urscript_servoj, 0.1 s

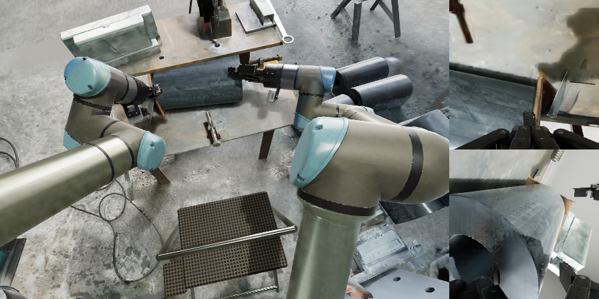R joints 84 -32 75 -171 -13 5, 799 1 138, 24 96 -17, -50 27 82, 70. L joints 71 -73 113 -161 -81 -35, 669 256 151, 53 -2 -85, -27 94 -19, 0. Camera 206 -56 730, 44 9 -89, 9 -99 -5
servoj([1.4598, -0.5610, 1.3166, -2.9768, -0.2241, 0.0823]) # right
rq_move(50) # right
servoj([1.2376, -1.2728, 1.9661, -2.8165, -1.4184, -0.6122]) # left
rq_move(255) # left

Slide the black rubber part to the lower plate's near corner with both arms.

servoj([1.4641, -0.5439, 1.2910, -2.9798, -0.2268, 0.0961]) # right
rq_move(51) # right
